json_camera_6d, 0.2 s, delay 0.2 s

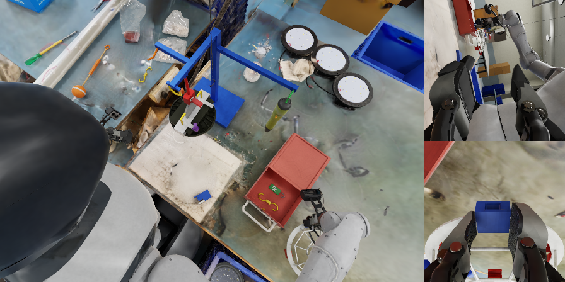R 394 326 852, 0 31 95, 100 -8 3, 33. L -360 -24 899, 99 7 -13, -11 -23 -97, 34. Camera 992, 0 -31 -95
{"right": {"position": [0.394, 0.326, 0.852], "rotation": [-0.080, -0.947, 0.310, 0.997, -0.075, 0.026], "gripper": 0.033}, "left": {"position": [-0.360, -0.024, 0.899], "rotation": [0.102, -0.971, 0.217, -0.109, -0.228, -0.968], "gripper": 0.034}}

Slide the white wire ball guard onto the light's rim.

{"right": {"position": [0.391, 0.325, 0.847], "rotation": [-0.054, -0.952, 0.302, 0.999, -0.049, 0.023], "gripper": 0.000}, "left": {"position": [-0.356, -0.022, 0.898], "rotation": [0.101, -0.971, 0.217, -0.109, -0.228, -0.968], "gripper": 0.034}}
